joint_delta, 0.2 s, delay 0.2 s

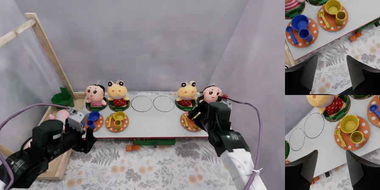R joints 2 60 60 -29 10 37, 334 -302 263, 86 -15 -48, -39 -80 -46, 59. L joints -26 46 57 -41 1 -1, 233 187 258, 77 -39 -50, -45 -89 1, 64. Camera -68 -24 810, 70 -3 -71, -1 -100 3

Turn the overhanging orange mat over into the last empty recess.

R365399472415349144501 L500500500500500500501
